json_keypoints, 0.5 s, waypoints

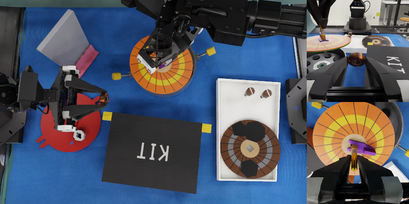R 100 -22 194, -1 14 -99, 68 -72 -11, 9. L 1 126 175, 1 -100 0, -100 -1 0, 26. Camera -141 -7 792, 21 2 -98, 1 -100 -2
{"right": {"points": [100.3, -39.2, 312.8, 89.8, -11.6, 195.6, 109.5, -32.4, 192.5]}, "left": {"points": [0.4, 245.7, 175.6, -22.0, 125.5, 175.4, 24.2, 125.8, 175.2]}}

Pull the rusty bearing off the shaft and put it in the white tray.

{"right": {"points": [120.5, -21.2, 297.8, 115.7, -15.5, 177.6, 130.7, -28.8, 178.1]}, "left": {"points": [0.1, 245.7, 175.6, -9.1, 125.6, 175.3, 10.9, 125.7, 175.3]}}
